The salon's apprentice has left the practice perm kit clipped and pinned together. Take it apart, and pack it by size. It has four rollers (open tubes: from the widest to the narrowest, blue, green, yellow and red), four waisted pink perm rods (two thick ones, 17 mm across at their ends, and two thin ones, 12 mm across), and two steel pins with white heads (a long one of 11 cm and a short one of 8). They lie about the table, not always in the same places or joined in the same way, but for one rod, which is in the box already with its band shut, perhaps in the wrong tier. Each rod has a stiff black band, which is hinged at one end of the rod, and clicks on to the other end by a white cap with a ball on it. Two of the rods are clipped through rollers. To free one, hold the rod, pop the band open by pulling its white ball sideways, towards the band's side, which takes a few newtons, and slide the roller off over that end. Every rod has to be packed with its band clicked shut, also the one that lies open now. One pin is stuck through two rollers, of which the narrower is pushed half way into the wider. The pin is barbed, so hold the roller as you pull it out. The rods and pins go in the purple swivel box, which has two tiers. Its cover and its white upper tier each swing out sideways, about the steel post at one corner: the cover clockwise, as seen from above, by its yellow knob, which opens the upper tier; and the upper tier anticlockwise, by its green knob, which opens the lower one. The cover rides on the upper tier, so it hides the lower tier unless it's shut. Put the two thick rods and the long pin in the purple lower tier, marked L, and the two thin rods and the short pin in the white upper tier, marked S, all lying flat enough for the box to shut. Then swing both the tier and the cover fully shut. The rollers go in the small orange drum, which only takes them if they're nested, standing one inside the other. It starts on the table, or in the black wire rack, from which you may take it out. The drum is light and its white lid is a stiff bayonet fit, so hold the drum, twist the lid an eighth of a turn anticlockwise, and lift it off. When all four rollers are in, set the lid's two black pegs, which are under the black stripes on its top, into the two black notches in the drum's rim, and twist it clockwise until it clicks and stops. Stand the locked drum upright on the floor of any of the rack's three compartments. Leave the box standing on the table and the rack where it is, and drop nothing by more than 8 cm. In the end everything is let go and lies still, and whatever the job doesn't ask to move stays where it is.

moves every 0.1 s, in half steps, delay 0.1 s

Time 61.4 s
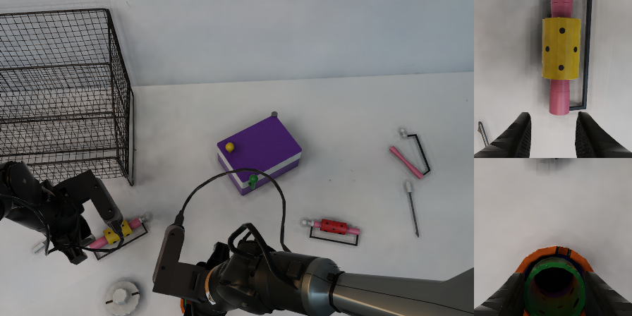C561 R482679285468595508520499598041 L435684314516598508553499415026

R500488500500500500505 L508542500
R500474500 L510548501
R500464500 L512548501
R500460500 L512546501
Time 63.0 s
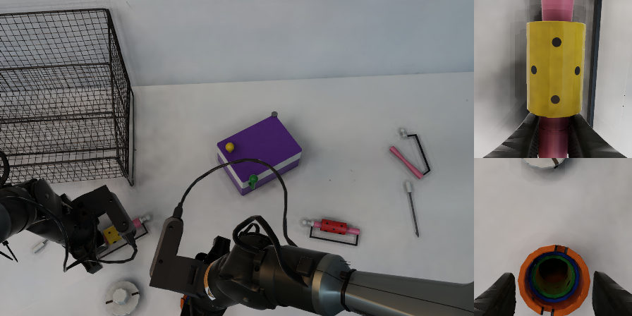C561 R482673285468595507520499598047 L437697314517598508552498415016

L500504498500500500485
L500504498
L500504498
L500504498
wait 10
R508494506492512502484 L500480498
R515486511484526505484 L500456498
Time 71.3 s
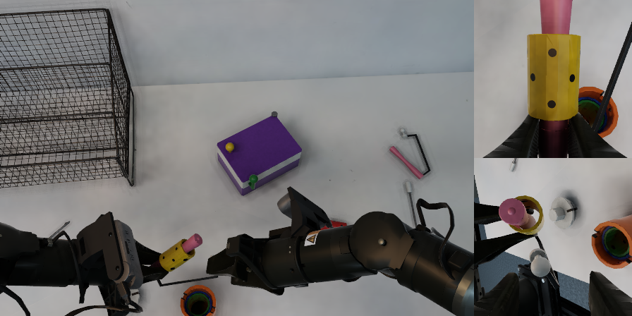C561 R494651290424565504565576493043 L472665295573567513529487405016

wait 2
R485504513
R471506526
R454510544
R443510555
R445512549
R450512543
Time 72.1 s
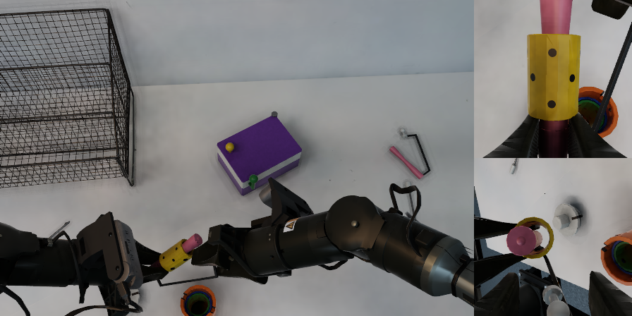C561 R487654296425566501565575493043 L472665295573567513529487405016

R456512532
R461512524
R473508519
R485504515
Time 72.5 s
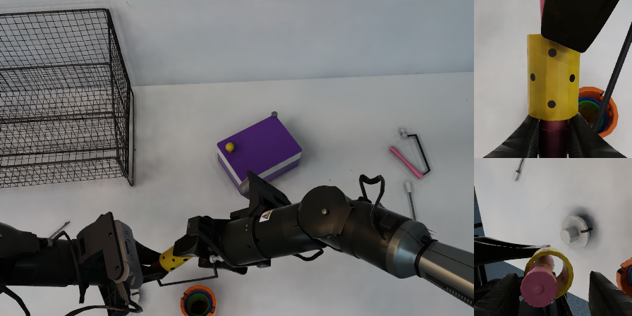C561 R482656298425566501565575493043 L472665295573567513529487405016

R491500516504502500495
R493498514504502500495
R493498514504502500490
R493500514502502500490
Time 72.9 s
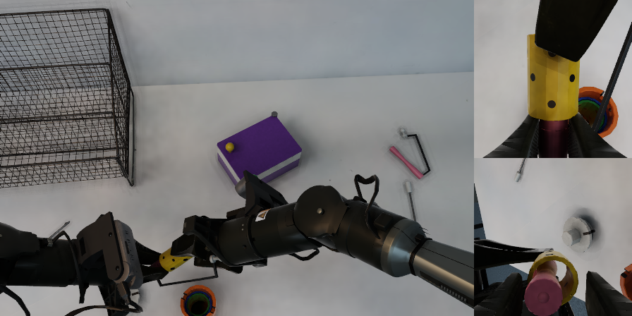C561 R481656298425566502565575493035 L472665295573567513529487405016

R495500512502502500490
R498500506502502500490
R498500502500500500490
R498500502500500500495
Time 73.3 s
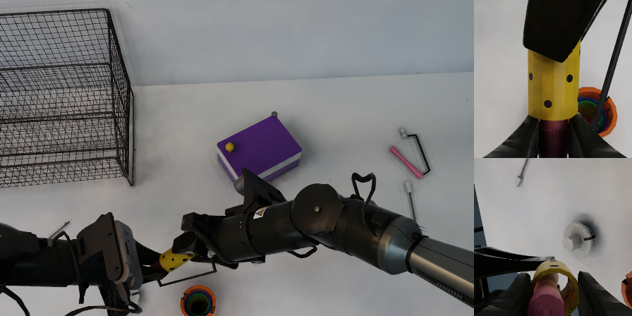C561 R480656299425566503565575493029 L472665295573567513529487405016

R498500502500500500495
R500500500500500500495
R500500500500500500505
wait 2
R504490502
R510480505
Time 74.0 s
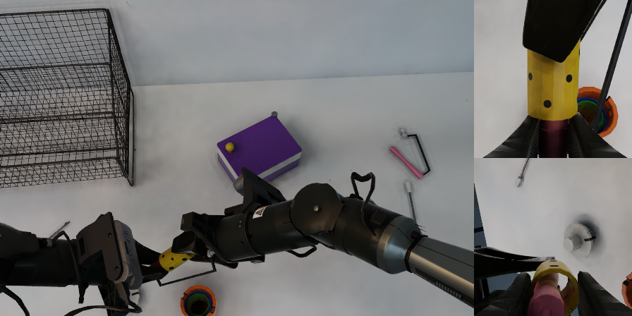C561 R480656300425566503565575494029 L472665295573567513529487405016

R524468509
R535460512
R547452517 L498504498
R551454515 L498504498
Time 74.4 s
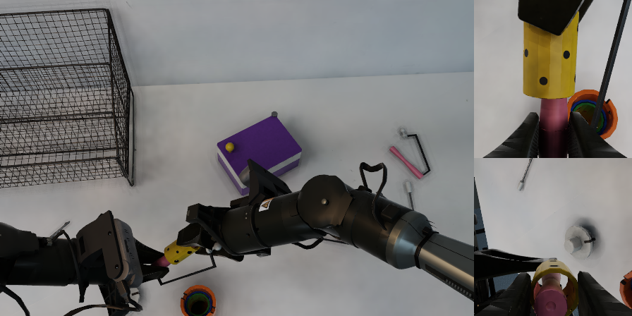C561 R484652302425566503566575493029 L472664295574566514530487405016

R553454515 L498504498
R551456513 L498504498
R553454513 L500504498
R555454513
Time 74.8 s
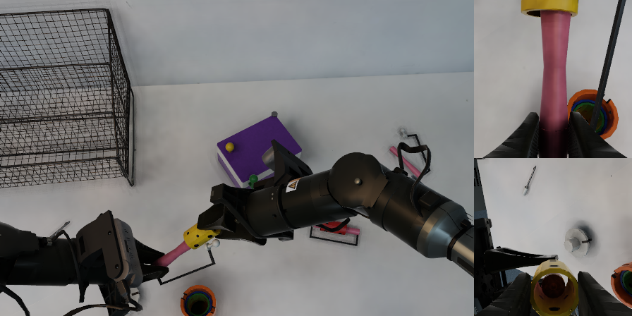C561 R491645305425566503565575493029 L472664295574566514530487405016

R555456511502498498500
R554458509
R536478496502490494500
R519496485505484490500
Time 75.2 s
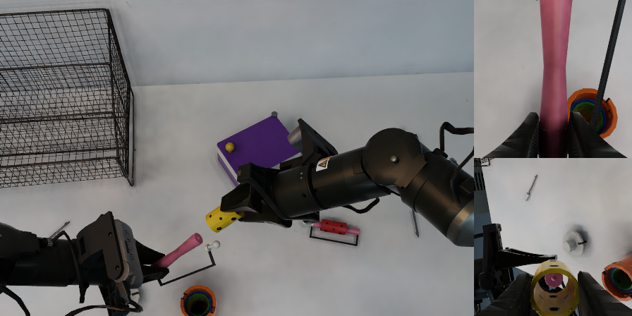C561 R499639309425566504566575495029 L472665295574566513529487405016

R501518472509472482500 L496510508496504508490
R492534464513464477500 L491520516489506513490
R484554453520448467500 L480540535480510529490
R481568445524438461500 L473552551472510541490
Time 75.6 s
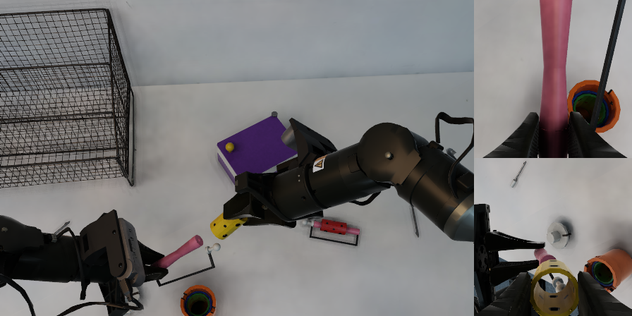C561 R497643305433574497573567512029 L471668297569572507526484405016

R481574443528428457500 L458570570471508555490
R483576443532422456500 L448582581471506563490
R487574447534420456500 L444578581479504561490
R489570451536418458500 L446570577485500555490
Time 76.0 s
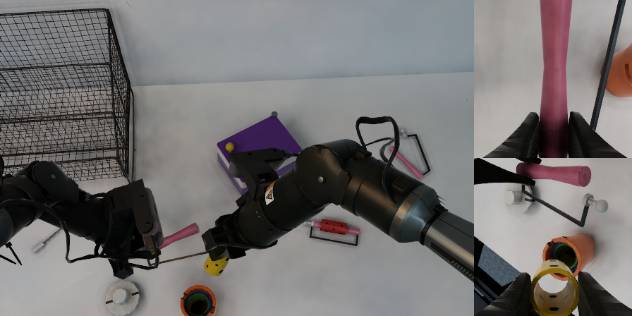C561 R492655296456589488573544553029 L463681310542590492527479406016

R488564457538418460500 L457554560490498542490
R486558461538418462500 L470542544492498532490
R488550469536424466500 L483538525495498518490
R489542475534432470500 L491538512497498510490
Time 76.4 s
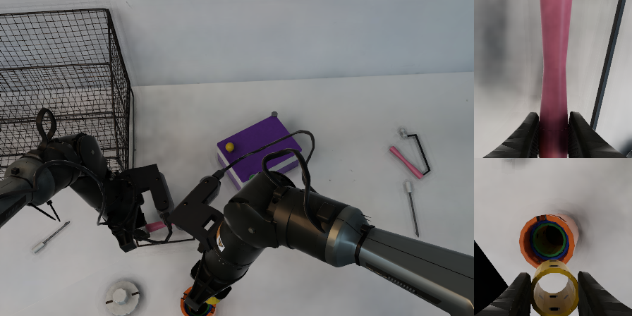C561 R487665288480598493546516587029 L457690318523597487531481407016

R493530484527448475500 L498538506
R497520488521460481500 L500538508
R502510494513476489500 L500528506
R508504498506488492500 L500514504
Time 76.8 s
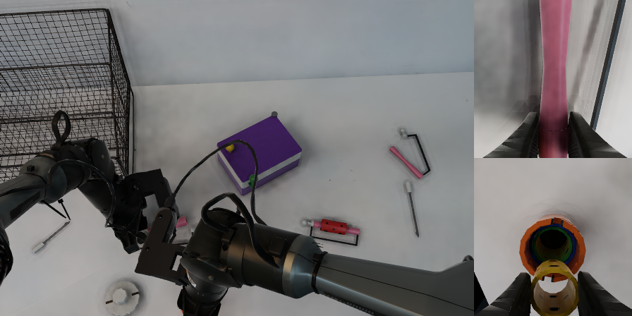C561 R485669285489599501525502597029 L457695318521597487531480407016

R510502501502496494500 L502504502500500500514
R510502501 L502502502500498498507
R510502501
R510502499
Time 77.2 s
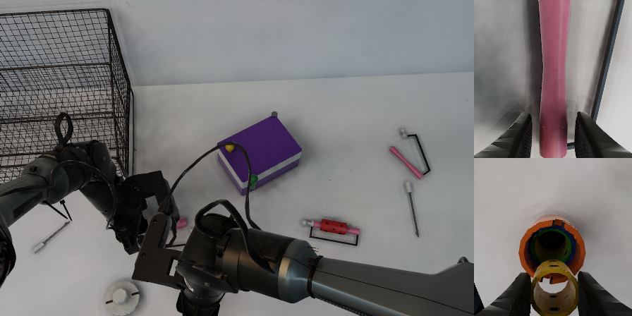C561 R485669285490599503522500598029 L457696318521597487531481407023

R510500501
R506500500
hold
hold
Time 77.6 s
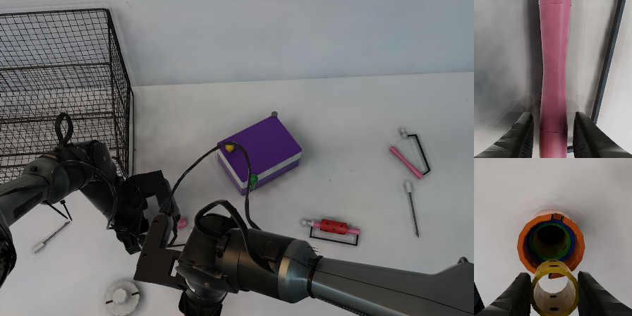C561 R486669285492600503521499598029 L457696318522597487532481407023

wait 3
R488502501 L496486502
R476504503502500498500 L494470504
R470508502 L492460504
R472510500 L490450505
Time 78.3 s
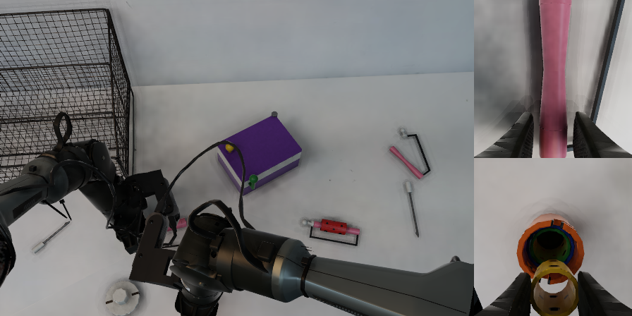C561 R483669286492600503520498598029 L457695318522597487531480407023

R482516501 L492460506
R490520499 L494474502
R494522500 L494484502
R494522500 L496486502
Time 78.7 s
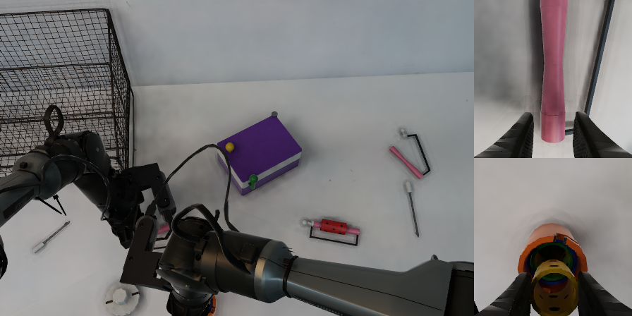C561 R481672286494600503520498598029 L456692319522597487531480407023

R494522500 L496486502
R494522500 L496486502
R492520500 L496488502
R492520500 L498494502
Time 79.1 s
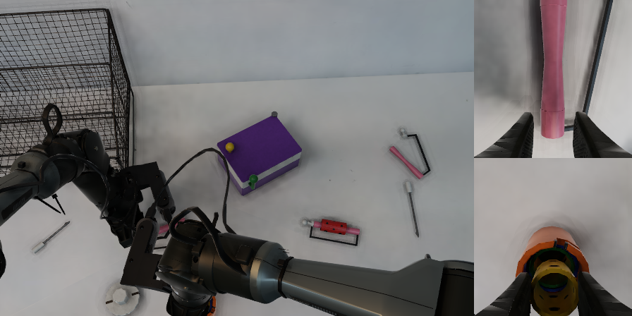C561 R481674286494600503520498598029 L456690319522597487531480407023

R492518500
R494518500502502504500
R496516500502502506500
R498516498501502510500
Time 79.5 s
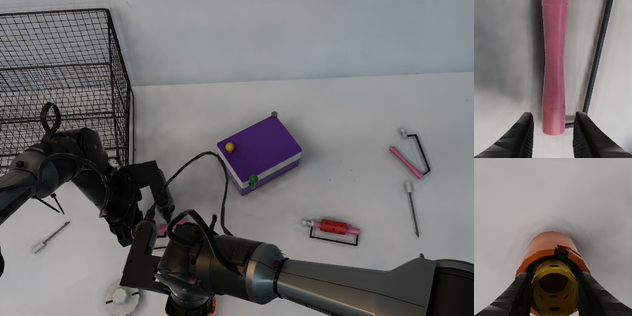C561 R480677286493600504520498598029 L456690319522597487531480407023

R500510498503502516500
R502510498505502522500
R502510498505502526500
R502510498504502528500
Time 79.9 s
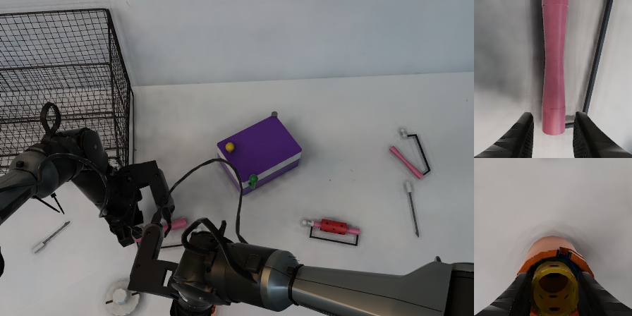C561 R481678285484598507519497598029 L456690319522597487531480407023

R504508500504504528500
R502504500505504526500
R498498502503504520500
R496494502501504514500
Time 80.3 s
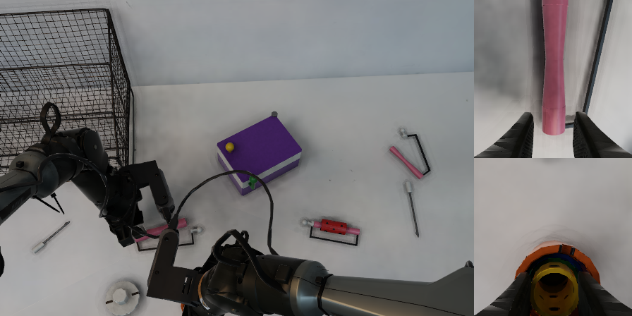C561 R483680285474596509519497598029 L456690319522597487531480407023

R496494504500504508500
R496494504500502506500
R496492504500502506500
R494492504500502506500
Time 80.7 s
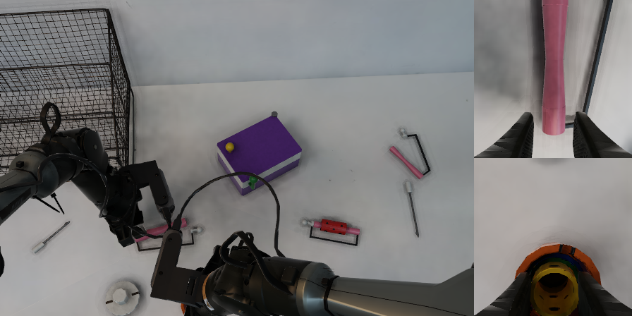C561 R483680285472595509519497598029 L456690319522597487531480407023

R496494502
R498498502
hold
hold
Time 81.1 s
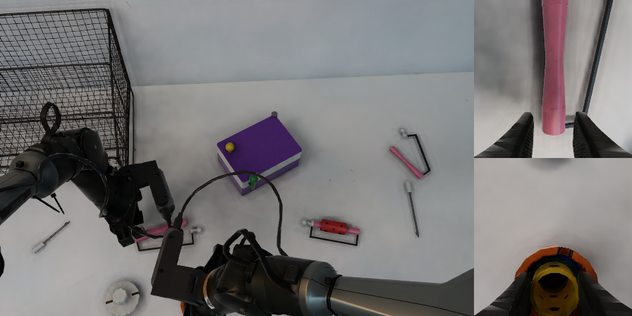C561 R482679285470595509520497598029 L456690319522597487531480407023

hold
hold
R500498500500500500514
R500498500500500500511
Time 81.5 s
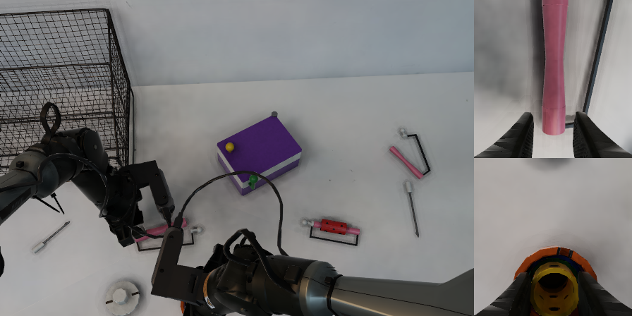C561 R482679285469595509520497598033 L456690319522597487531480407023

R500500500500502500506
hold
hold
hold
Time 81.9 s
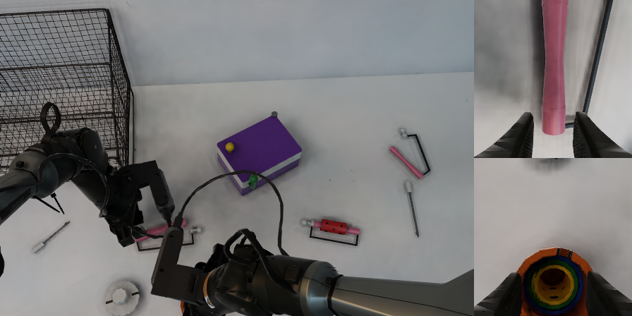C561 R482679285469595509521497598039 L456690319522597487531480407023

R500476498
R500452498
R506444506
R511448515502498496500
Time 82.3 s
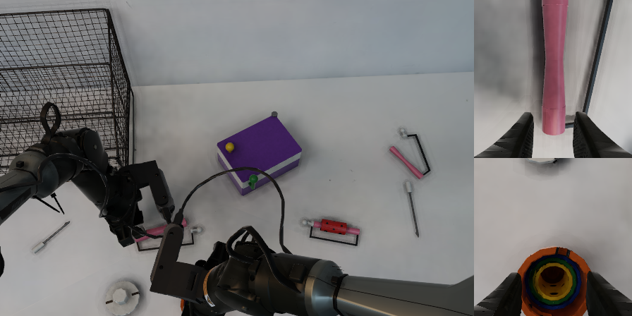C561 R482674285468594509522498598039 L456690319522597487531480407023

R528474530502498494500
R542494546503498490500
R568512572503498486495
R591520587503498484495
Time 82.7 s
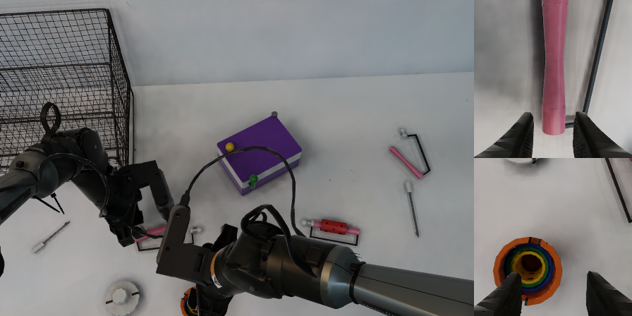C561 R487671293471595511522495597038 L456690319522597487531480407023

R619528595499496482490
R635530593497494480490
R650530582495494482490
R656530570493494484493
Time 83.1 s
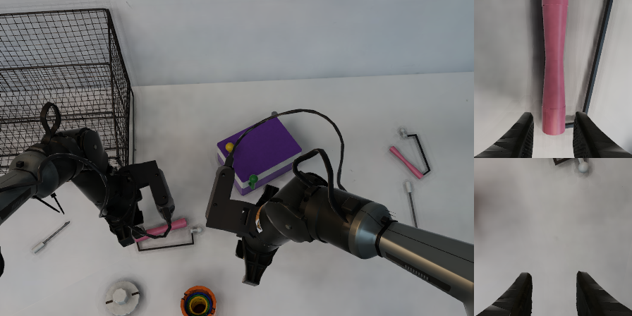C561 R508675310480597512522493597024 L456690319522597487531480407023

R663528555491492487500
R666526541491492489500
R657524522490492493500
R648522508490492495500
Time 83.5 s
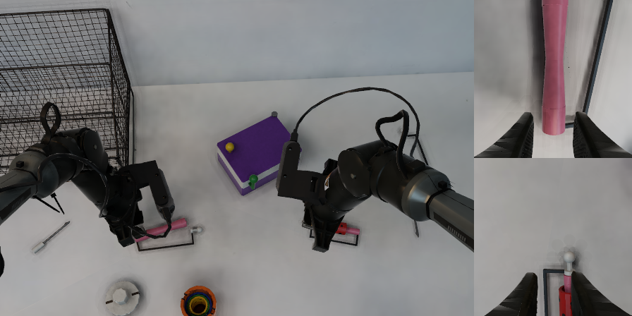C561 R535679321485598510521494598021 L456690319522597487531480407023

R614516494490492497500
R585512489492492500500
R545506486492494502500
R517504487494494502500
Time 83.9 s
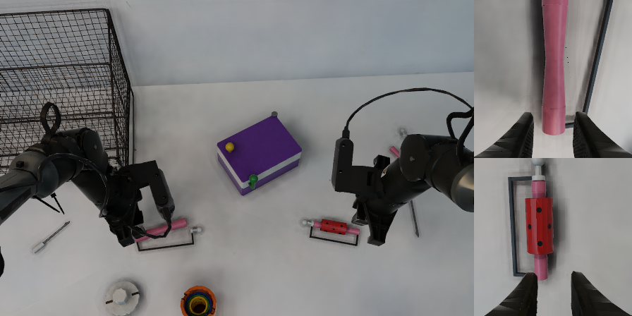C561 R552681322486599507519496598021 L456690319522597487531480407023

R503502486494496502500
R499502488494498500500
R499502488494498500500
R499502488494498500500
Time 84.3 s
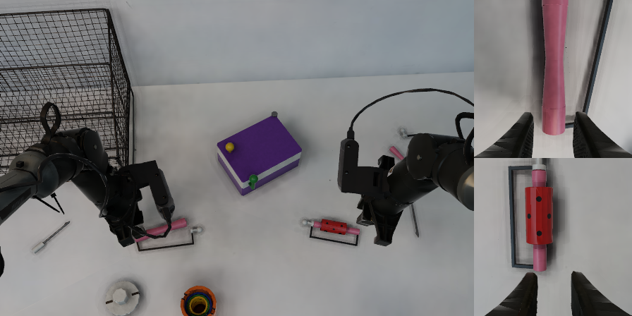C561 R552681321486599506518496598021 L456690319522597487531480407023

R501502490
R500502494
R500502496
hold
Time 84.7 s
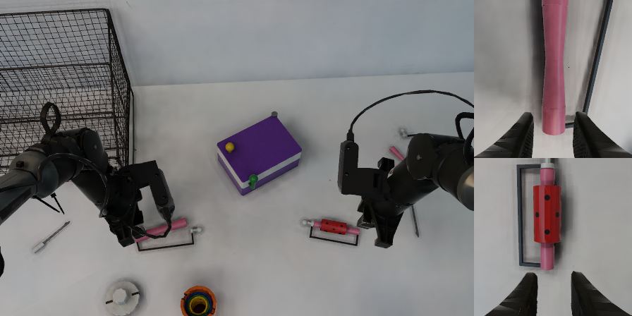C561 R552681320486599504518498598021 L456690319522597487531480407023

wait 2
R498520498
R496536498500500502500
R496552498
R494560502502504502500
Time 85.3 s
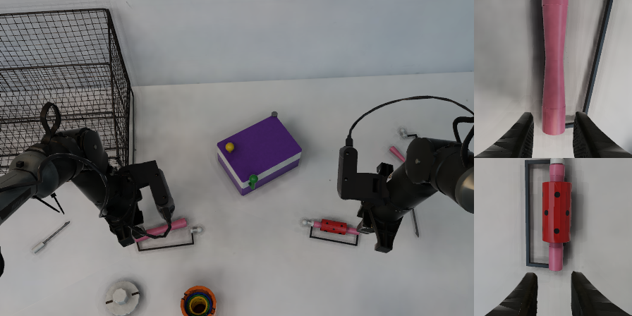C561 R552684319486599503517500599021 L456690319522597487531480407023

R492552506502504500495
R492542508502504500495
R489528509
R488518507
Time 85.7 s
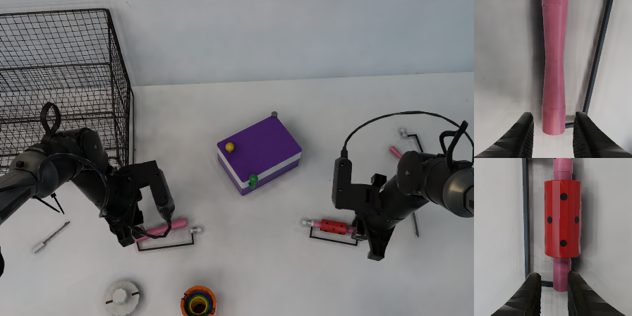C561 R551692318485599502519500598017 L456690319522597487531480407023

R490518507
R494520506
R496518506
R498512506
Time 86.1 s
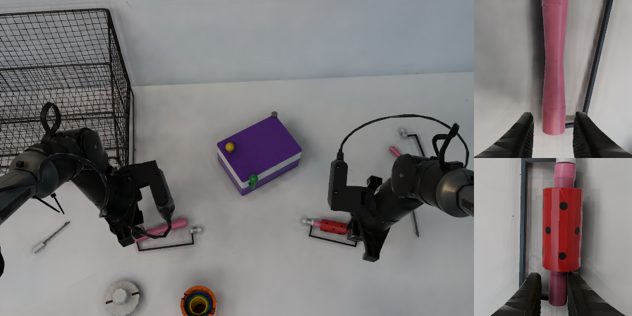C561 R550694319485599502519500598017 L456690319522597487531480407023

R498508506
R498506506
R498506504502500500484
R498506504502500500484
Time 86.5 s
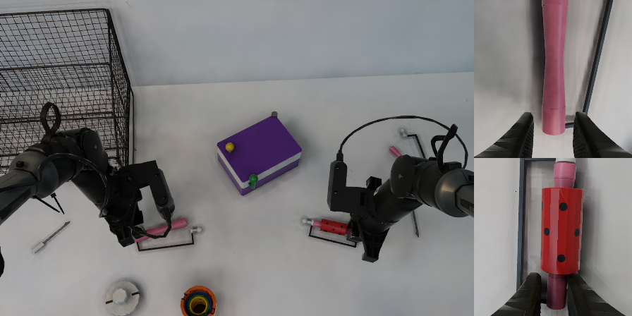C561 R550694319485599503519500598011 L456690319522597487531480407023

R498504504502500500490
R498504504502500500491
R498504502502500500491
R500504502
